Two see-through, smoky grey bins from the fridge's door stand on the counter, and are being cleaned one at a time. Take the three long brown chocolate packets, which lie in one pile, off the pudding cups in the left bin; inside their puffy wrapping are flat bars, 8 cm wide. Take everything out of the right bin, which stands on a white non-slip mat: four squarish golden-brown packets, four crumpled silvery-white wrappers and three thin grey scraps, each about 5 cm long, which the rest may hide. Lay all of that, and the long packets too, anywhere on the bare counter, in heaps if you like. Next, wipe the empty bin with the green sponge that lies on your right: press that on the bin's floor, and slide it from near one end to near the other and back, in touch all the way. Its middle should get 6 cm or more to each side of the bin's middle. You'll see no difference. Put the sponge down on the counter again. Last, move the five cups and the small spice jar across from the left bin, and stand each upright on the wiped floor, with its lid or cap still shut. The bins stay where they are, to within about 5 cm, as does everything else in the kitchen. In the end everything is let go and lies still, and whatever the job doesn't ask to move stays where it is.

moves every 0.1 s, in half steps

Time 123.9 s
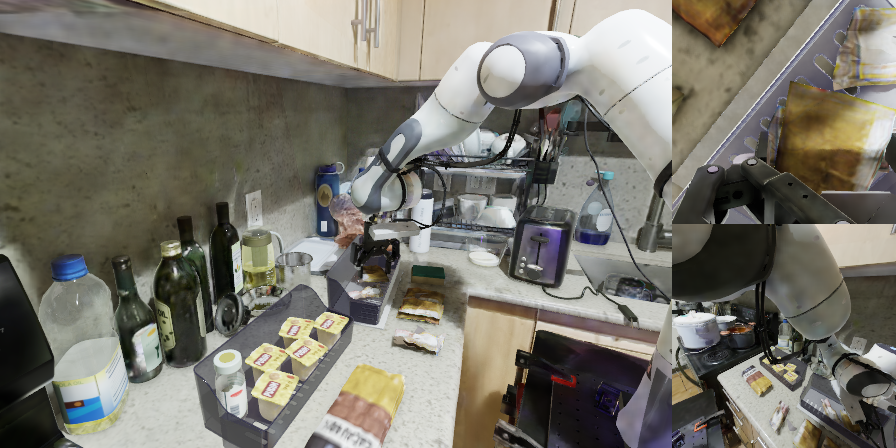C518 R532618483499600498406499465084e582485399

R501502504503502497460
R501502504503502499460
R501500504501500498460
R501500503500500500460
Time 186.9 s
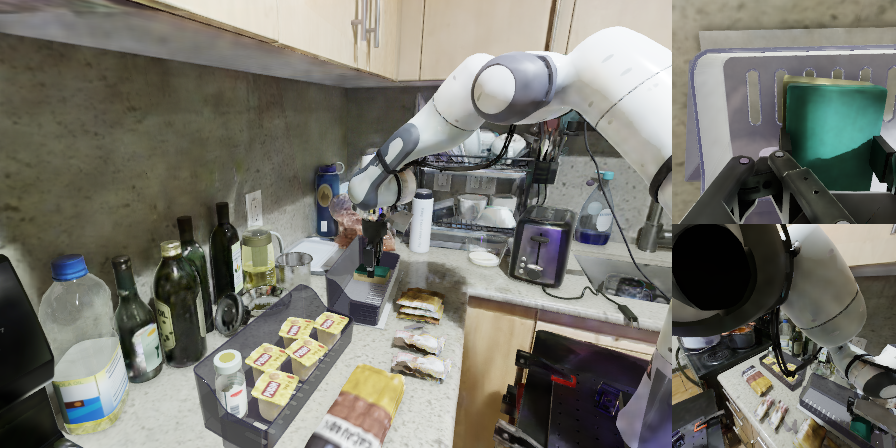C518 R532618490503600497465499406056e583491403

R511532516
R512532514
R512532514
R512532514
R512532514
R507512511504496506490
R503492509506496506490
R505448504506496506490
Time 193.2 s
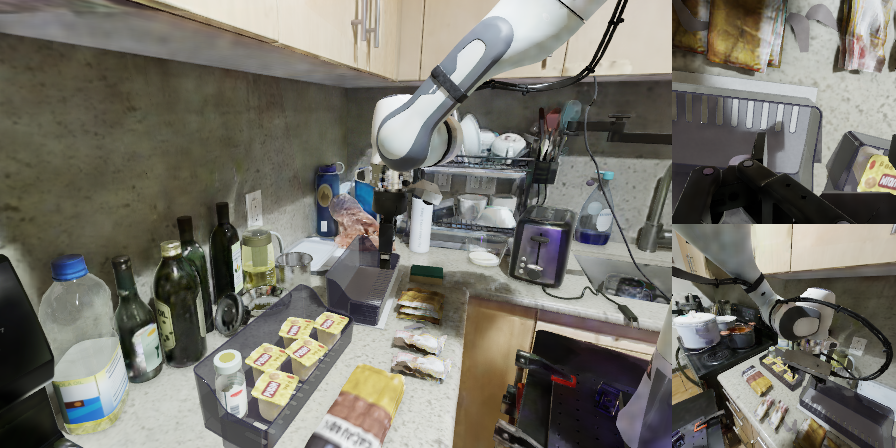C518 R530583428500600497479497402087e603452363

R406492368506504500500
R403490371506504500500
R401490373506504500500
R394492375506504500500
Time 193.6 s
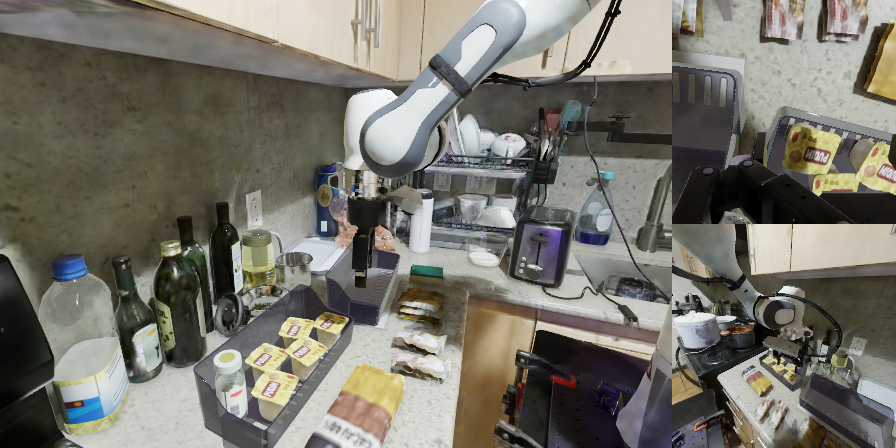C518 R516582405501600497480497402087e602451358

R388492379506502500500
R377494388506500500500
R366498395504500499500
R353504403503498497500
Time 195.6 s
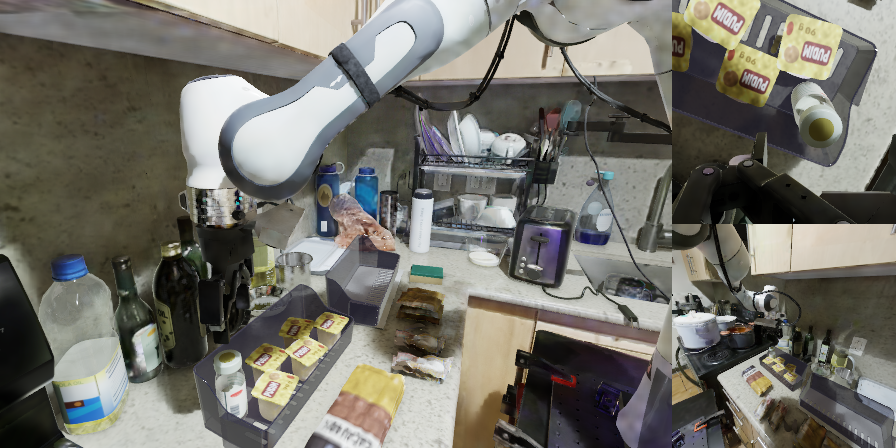C518 R465581365500600499493499400087e574465358

R487508502
R491504501
R497500503
R501498503
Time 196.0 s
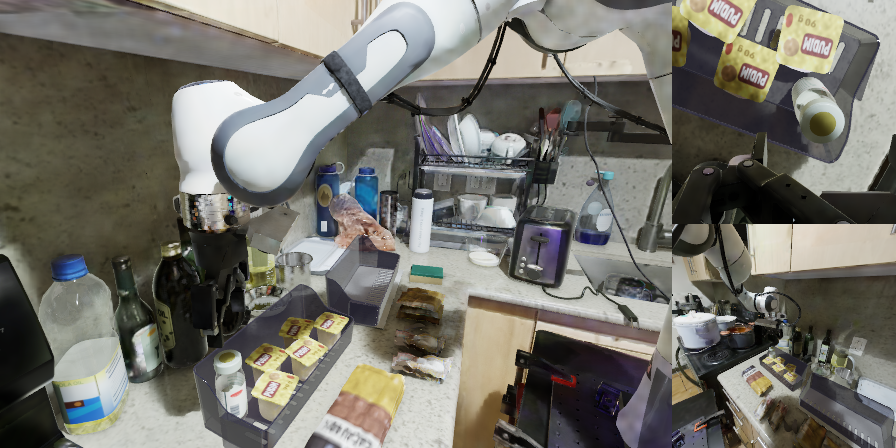C518 R463582365501600500491500400087e572467359

R503496503
R503498503
R506498502
R506498502
R504498501
R504498501
R504498499
R504498499
R504498499
R504498499
R504498499
R504498499
R504498499
R504500499
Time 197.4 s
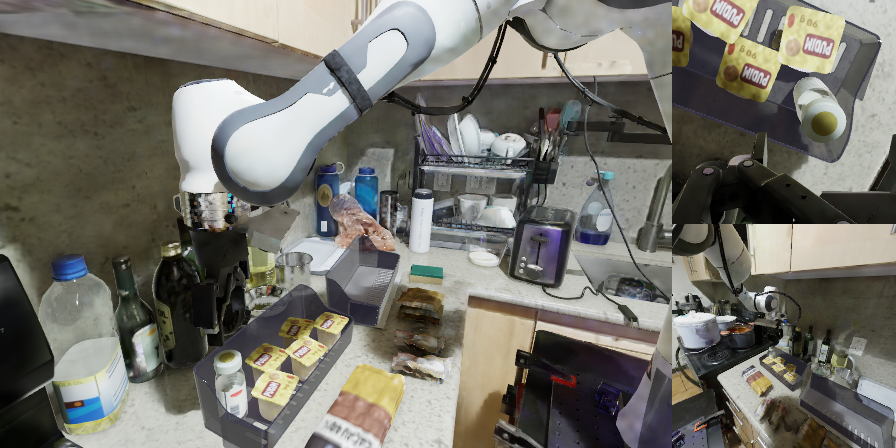C518 R463582365501600500491500400087e572467359

hold
hold
hold
hold
hold
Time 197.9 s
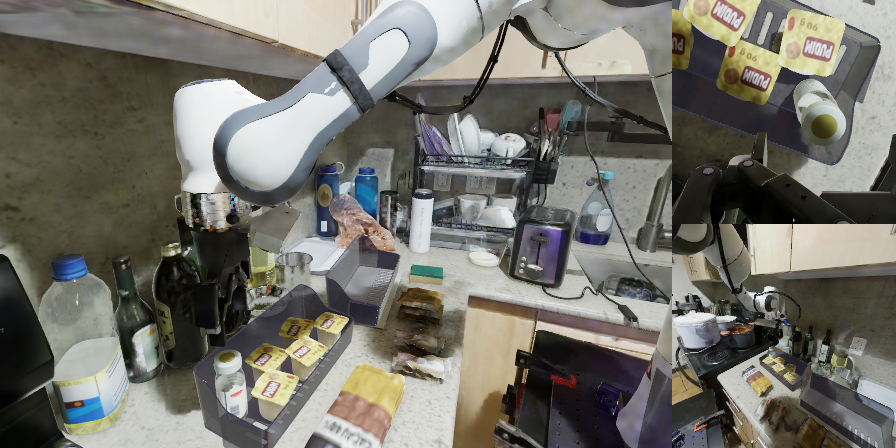C518 R464582365501600500491500400087e572467359

R489514496501496503480
R477528493501492504480
R471548493500490506484
R464566494501490509493
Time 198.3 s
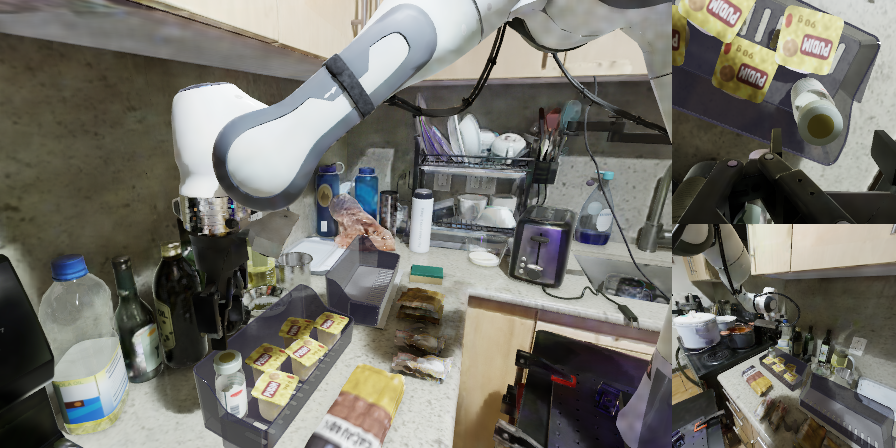C518 R463584364500600501493501400067e571467359

R466576500499492508500
R472578501500494506500
R480564502499494504500
R485552501
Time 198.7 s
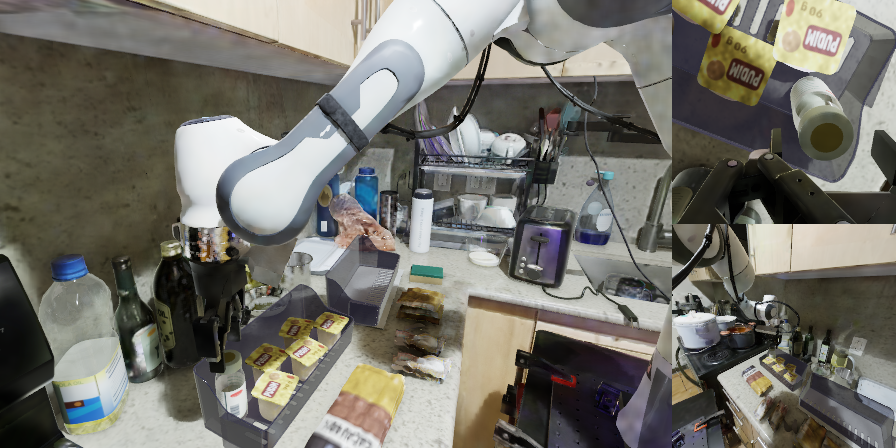C518 R462593364499600500495500400067e568471360

R492536499500496500500
R496524499501496498500
R496518499
R496514501
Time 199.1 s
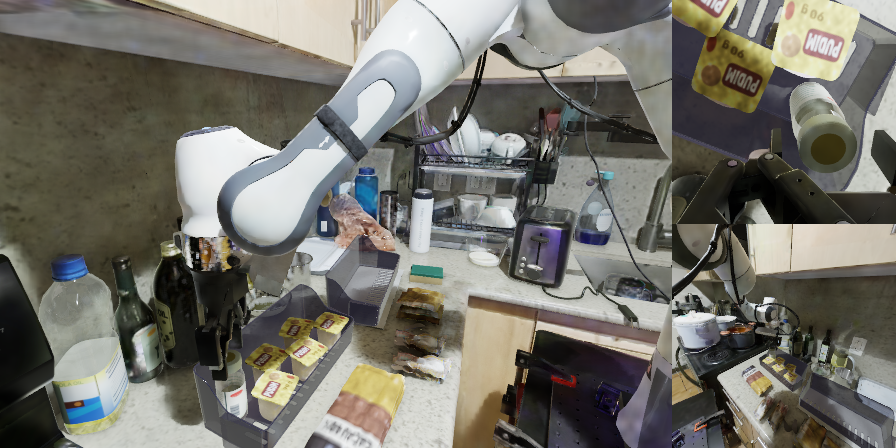C518 R462596364500600500495500400067e567472360

R496512501
R495512503501498498500
R493512502
R493510502
R494510500499498497460
R494510500499498497460
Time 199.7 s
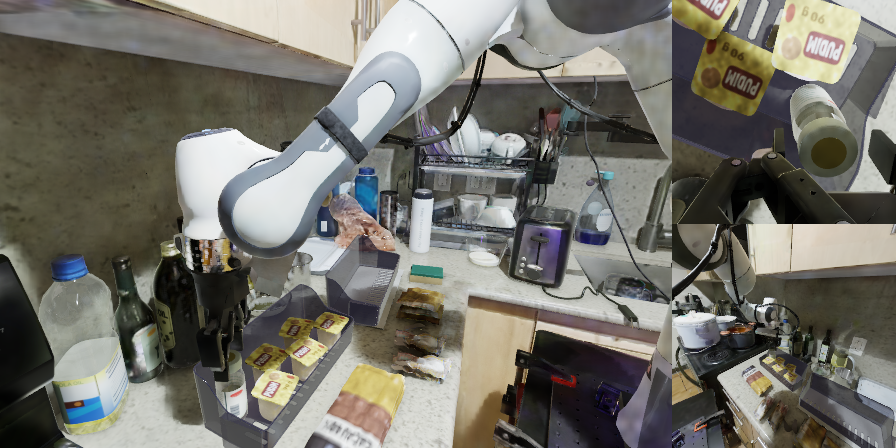C518 R463596364500600501496501400059e567472360

R493508502498498499460
R491504501500498500460
R493500502500498500460
R496500501500500500460
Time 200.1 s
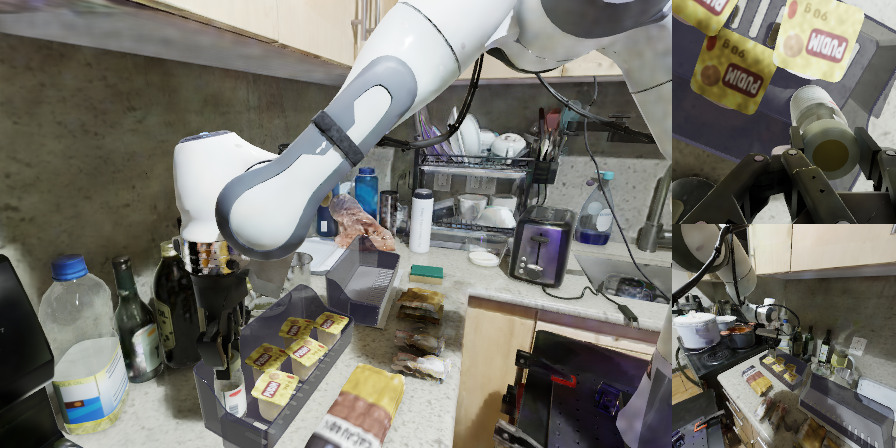C518 R462597364500600501496501400041e566473360

R496500499500500500460
R499500497500500500460
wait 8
R506482500
R512464502
R525422500499500497490
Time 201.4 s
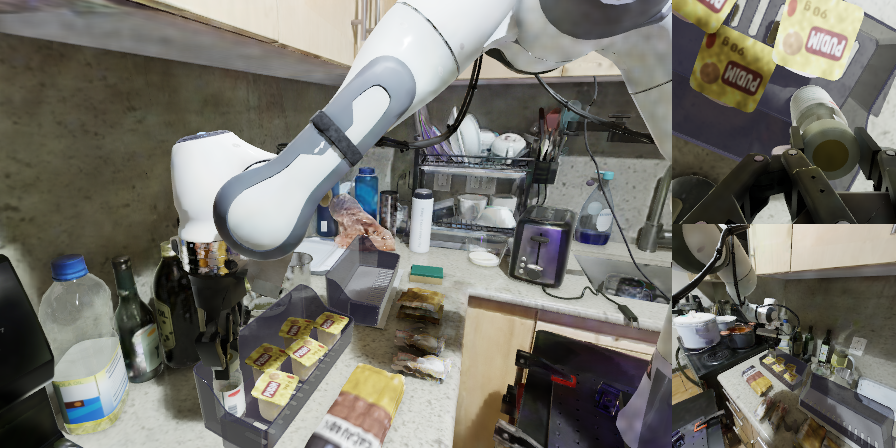C518 R462597364501600501497501400041e566472360

R537382495
R549362499
R558360504
R574394537497500503490
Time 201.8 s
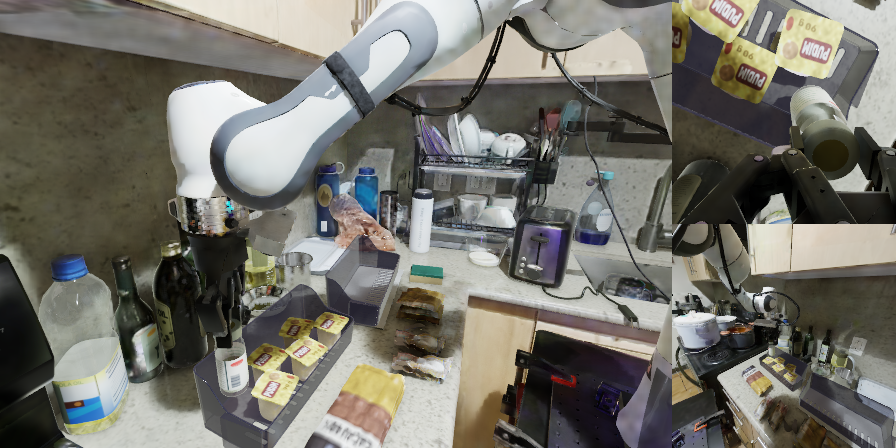C518 R464583363502600501497501400041e572467358

R586430566498500506490
R598462593498502506490
R602480607498502506490
R602488612498502508490
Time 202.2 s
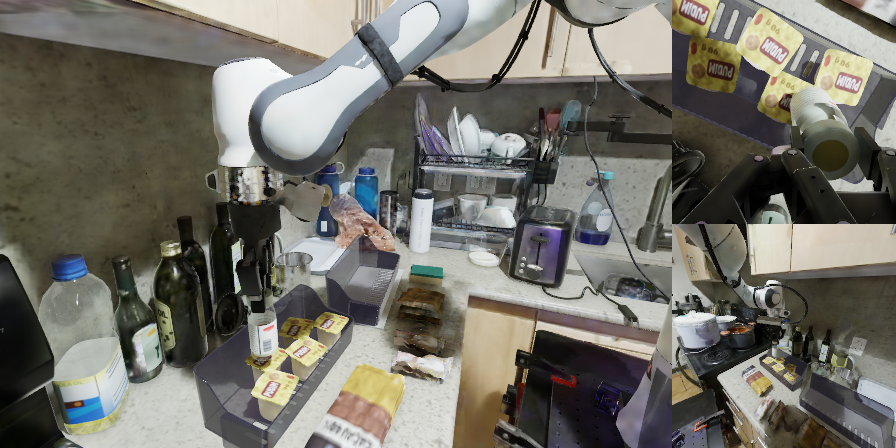C518 R476575377502600501497501400041e582460359

R604488612499500508490
R605486610499500508490
R608484607499500508490
R609484605499506508490
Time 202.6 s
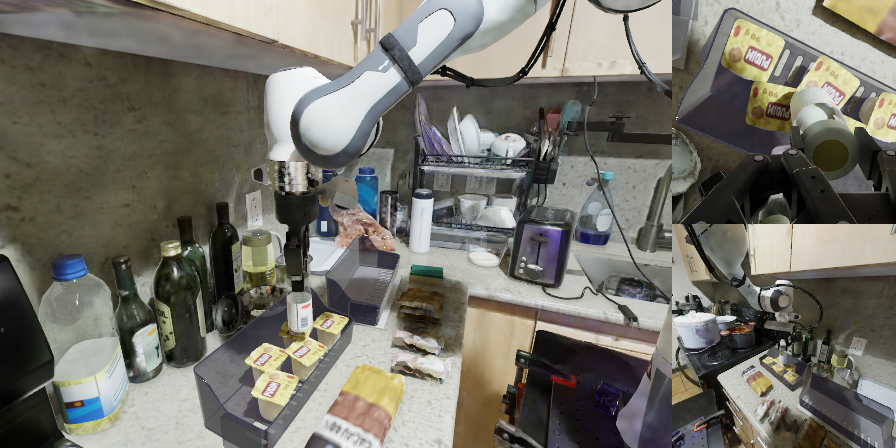C518 R488576393502600501497501400041e589456361

R609484605499512508490
R607484605500526506490
R605484604500538506490
R601486603500556506490
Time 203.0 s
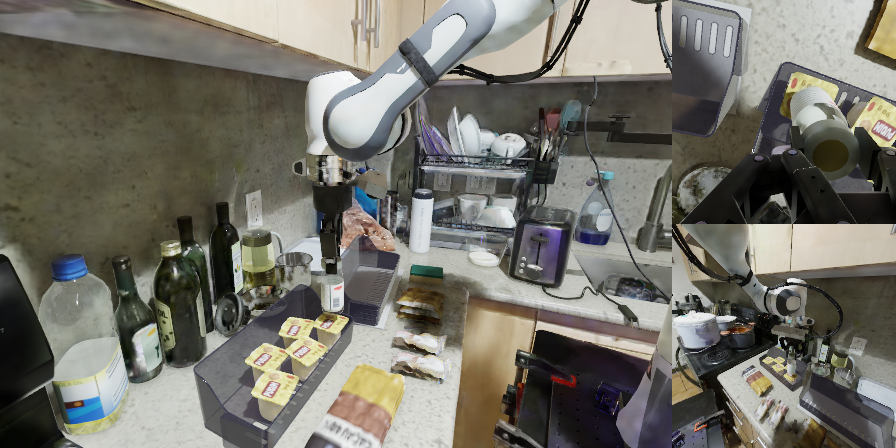C518 R504575412503600500484501401041e596454362

R599488602500572506490
R596488605502584507490
R593488607502592507490
R584488610502586507490
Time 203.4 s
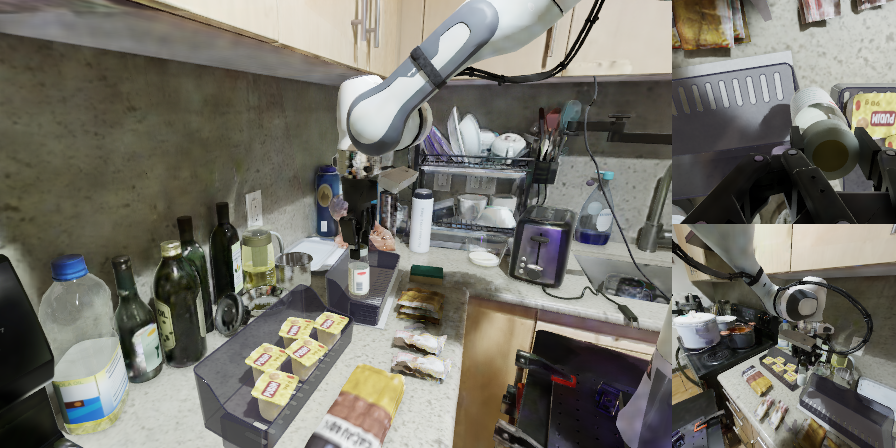C518 R518576429504600500449502414041e599453364

R574488613502578507490
R559488621502560507490
R544488630500546506490
R526494637500532506490
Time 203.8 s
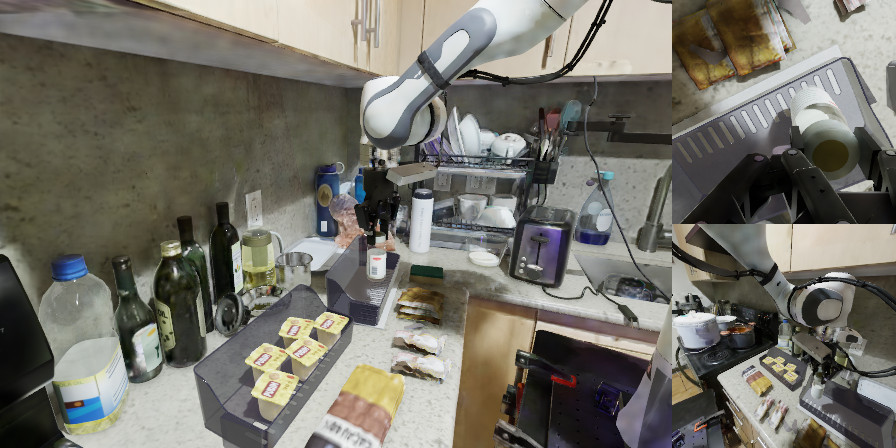C518 R529574446502600500427502431041e600454369

R516498642497520503490
R511502645497512503490
R508502648495506503490
R509502650495504503490
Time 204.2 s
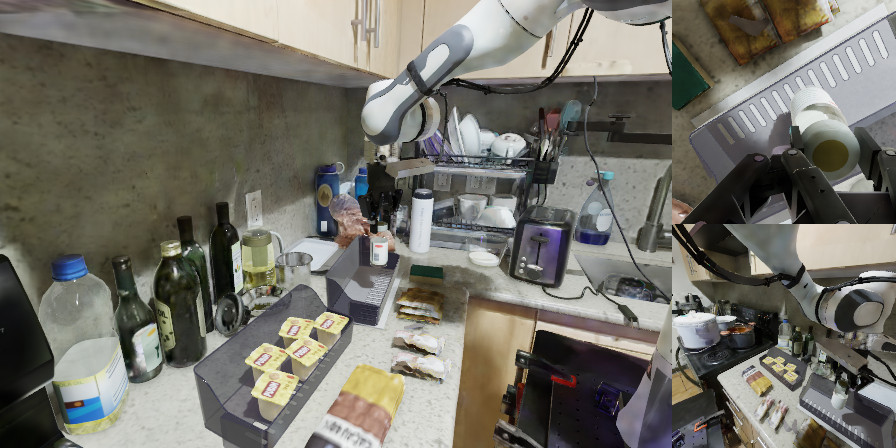C518 R532574464502600501423502436041e597459377

R509500652
R509500652
R507498652
R501512637
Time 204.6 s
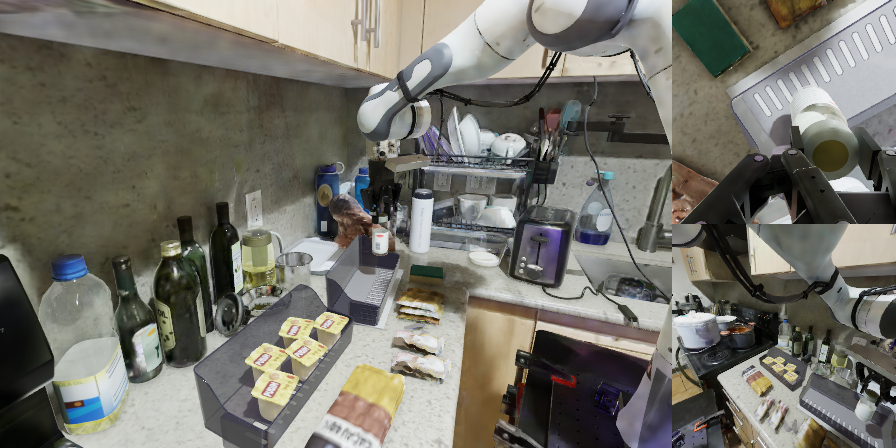C518 R535575486503600500422502437041e593469390

R493526624
R474556599502500507490
R459578579506498508490
R456584557506498508490
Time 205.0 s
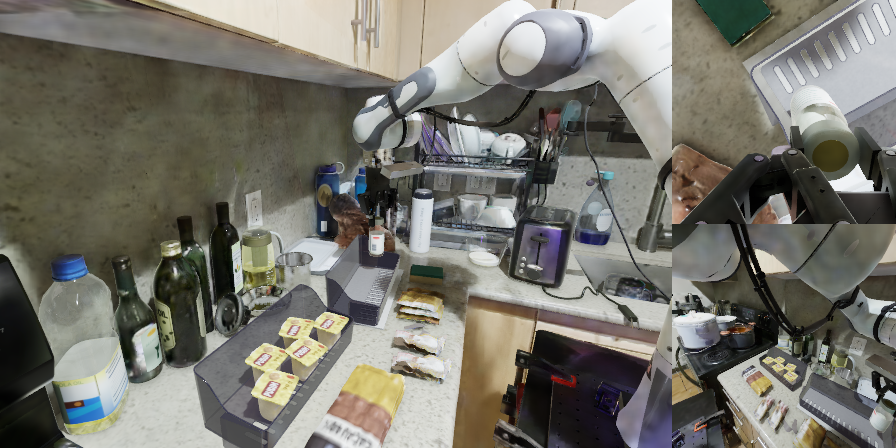C518 R534583498503600500422502437041e589480399

R458580545506500508490
R466564533506500508490
R474548527503502509490
R482530522504502508490
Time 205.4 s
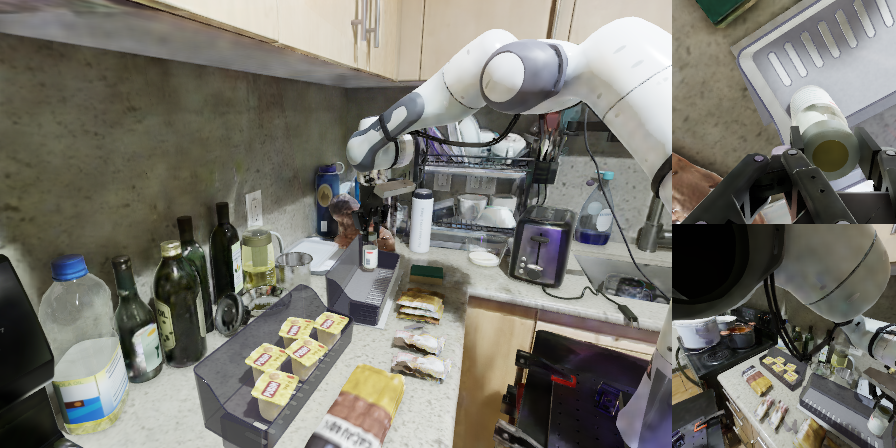C518 R530595501503600501423502436041e586488403

R488518517502502507490
R492506512500502506490
R496504505
R497504503
